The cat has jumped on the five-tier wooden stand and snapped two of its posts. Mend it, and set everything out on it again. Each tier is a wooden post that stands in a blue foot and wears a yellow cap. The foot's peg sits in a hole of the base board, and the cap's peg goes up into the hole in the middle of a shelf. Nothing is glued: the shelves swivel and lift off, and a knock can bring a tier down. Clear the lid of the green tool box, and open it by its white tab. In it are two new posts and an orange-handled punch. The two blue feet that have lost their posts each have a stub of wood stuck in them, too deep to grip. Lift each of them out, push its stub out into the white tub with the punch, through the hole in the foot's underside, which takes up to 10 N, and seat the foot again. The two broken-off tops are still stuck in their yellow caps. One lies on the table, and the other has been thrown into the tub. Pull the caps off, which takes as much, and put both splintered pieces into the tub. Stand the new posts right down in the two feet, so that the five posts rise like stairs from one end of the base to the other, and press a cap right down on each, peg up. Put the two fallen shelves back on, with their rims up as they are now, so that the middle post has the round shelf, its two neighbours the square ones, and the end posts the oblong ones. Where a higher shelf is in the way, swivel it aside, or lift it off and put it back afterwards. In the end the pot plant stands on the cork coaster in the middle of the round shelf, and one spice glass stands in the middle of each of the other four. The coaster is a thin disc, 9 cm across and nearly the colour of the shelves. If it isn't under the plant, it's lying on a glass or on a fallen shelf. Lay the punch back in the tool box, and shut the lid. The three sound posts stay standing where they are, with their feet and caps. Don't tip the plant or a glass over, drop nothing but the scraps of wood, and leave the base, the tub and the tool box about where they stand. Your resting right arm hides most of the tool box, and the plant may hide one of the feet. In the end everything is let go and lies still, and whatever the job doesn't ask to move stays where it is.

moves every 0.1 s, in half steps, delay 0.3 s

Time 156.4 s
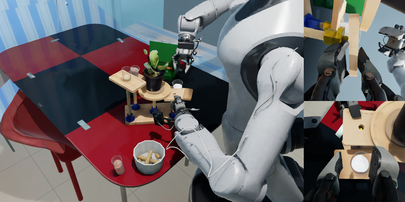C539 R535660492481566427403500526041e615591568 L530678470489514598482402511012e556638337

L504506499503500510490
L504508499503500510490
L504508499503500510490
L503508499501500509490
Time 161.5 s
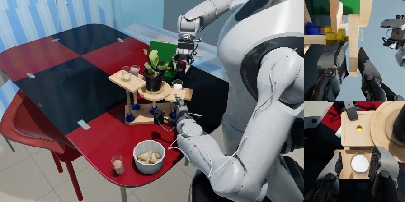C539 R535660492481566427403500526041e615591568 L531679470487506599500400506012e557640339

L503504499
L503506499
L503506499
L503504499
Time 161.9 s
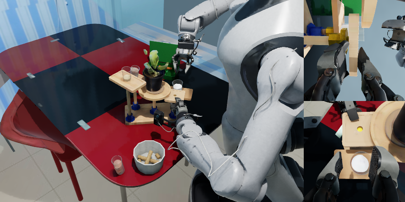C539 R535660492481566427403500526041e615591568 L531680471486506599500400506012e557641339

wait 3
R498500516499516496500 L500508500
R499502534500530489500 L500514500
R503504558502548482500 L500510500
R504506573501558479500
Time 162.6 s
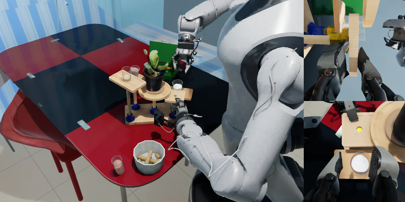C539 R534660492480566428404501528041e616590567 L531681470487506599500400506012e557641340

R508504581499562478500 L500502500500500500516
R509506584497564478500e557448463 L500502500500500500516
R513504585495564477500e549444462 L500502500500500500514
R516506586493564478500
